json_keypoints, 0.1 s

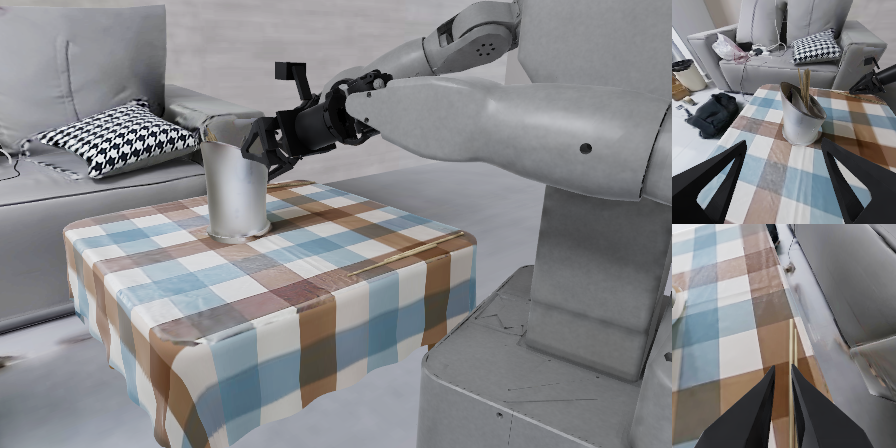R 777 -35 35, 26 63 -73, 88 -46 -9, 19. L 450 259 188, 93 3 -37, 2 -100 -3, 89. Camera -115 792 329, 59 -74 -33, -78 -63 0
{"right": {"points": [746.4, -110.8, 122.8, 760.3, -26.1, 36.7, 794.6, -44.2, 33.2]}, "left": {"points": [338.2, 254.6, 232.1, 451.0, 204.1, 186.3, 448.3, 313.2, 189.4]}}

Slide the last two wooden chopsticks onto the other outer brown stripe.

{"right": {"points": [748.3, -119.1, 167.9, 751.1, -28.5, 82.6, 809.2, -59.5, 77.2]}}
